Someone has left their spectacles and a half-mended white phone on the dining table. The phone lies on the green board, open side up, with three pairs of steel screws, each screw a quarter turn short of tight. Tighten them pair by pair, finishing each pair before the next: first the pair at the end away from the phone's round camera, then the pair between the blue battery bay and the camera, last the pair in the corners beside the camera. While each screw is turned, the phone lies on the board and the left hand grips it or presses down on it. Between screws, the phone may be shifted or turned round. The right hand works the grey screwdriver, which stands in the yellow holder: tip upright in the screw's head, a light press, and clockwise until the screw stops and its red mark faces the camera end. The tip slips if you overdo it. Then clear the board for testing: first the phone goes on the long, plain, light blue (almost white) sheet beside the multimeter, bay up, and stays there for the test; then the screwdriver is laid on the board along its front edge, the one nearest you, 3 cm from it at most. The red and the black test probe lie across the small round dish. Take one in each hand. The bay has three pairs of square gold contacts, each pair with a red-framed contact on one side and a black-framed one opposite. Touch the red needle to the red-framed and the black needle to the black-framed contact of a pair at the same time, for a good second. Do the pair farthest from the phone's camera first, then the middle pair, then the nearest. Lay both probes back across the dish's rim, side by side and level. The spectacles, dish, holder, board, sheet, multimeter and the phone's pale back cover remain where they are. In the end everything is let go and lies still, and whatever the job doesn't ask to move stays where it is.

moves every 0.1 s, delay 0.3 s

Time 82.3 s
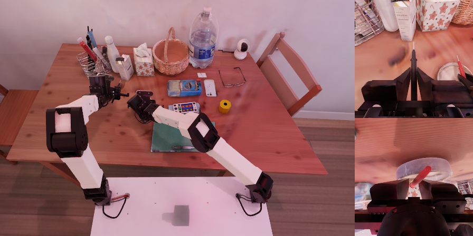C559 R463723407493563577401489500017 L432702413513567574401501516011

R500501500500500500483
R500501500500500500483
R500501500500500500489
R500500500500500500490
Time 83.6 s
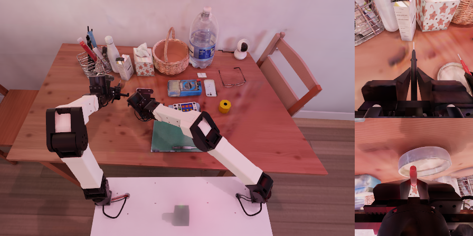C559 R465718406493563577401489500011 L432702413513567574401501516011

R530486494484497508490
R531488491481497508490
R531490489480496508490 L510501497497501499490
R531490488480496508490 L520501495493501497490
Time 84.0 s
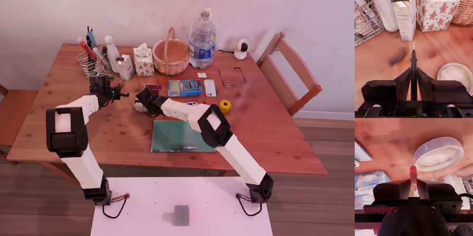C559 R475714404490571570401485500011 L432702413513567574401501516011

R527491489482497508490 L531502491489501496490
R524492491485497507490 L534504489487500496490
R521493491486497506490 L535506488486500495490
R521493491486497505490 L535507488485499495490
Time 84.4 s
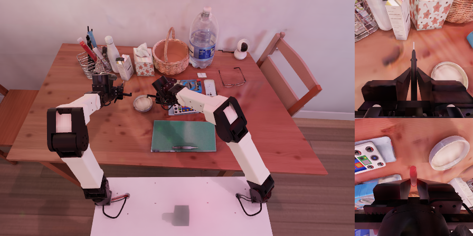C559 R487709401480584550403475502011 L438702412516570570402504519011

R522493492487497505490 L535509487485499496490
R523493492487496505490 L535508486485500496490
R524494494487496505490 L534508486485500496490
R525495494487496505490 L535507487485500495490
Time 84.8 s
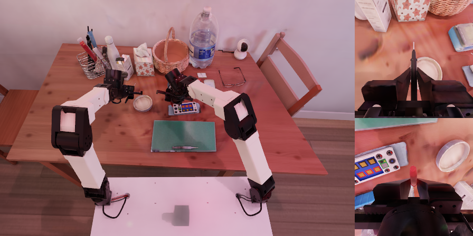C559 R496707399472590534405468506011 L452702409522578558403513520011

R525495495487496506490 L537507487485500495490
R525496495487496506490 L537507486484500495490
R525496495487496506490 L537507486484500496490
R525499494487496505490 L536507485484500496490
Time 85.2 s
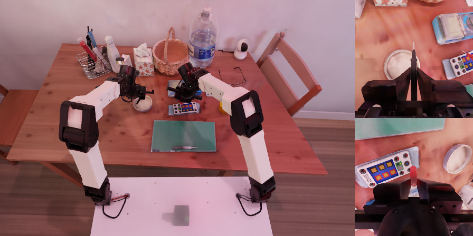C559 R506706397466592518407464510011 L466703405527585544404521518011

R525500493486496505490 L536507485485500496490
R525499493486496506490 L536507485485500495490
R525499493486496506490 L536507486485500495490
R521501493488496505490 L536506486484501496490
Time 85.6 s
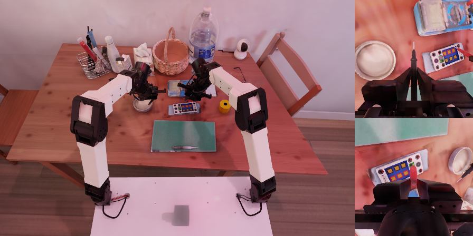C559 R516705397459591502410460514011 L481703401533590529406530515011

R517504493490496504490 L536506485484501496490
R514506494491497504490 L536507484484501496490
R509507496495498504490 L536507485484501496490
R503506496497499503490 L533507486485501497490
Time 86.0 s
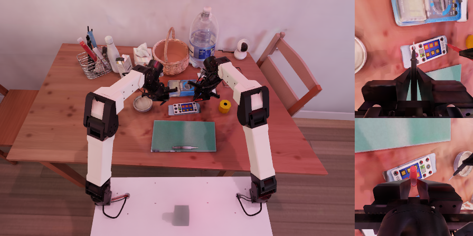C559 R525705396454588488412457518011 L495704397540591513408538511011

R498505498 L528507487487500498490
R498503499 L521506488489500499490
R498502498 L514510491491500499490
R498500498 L510514493493500500490
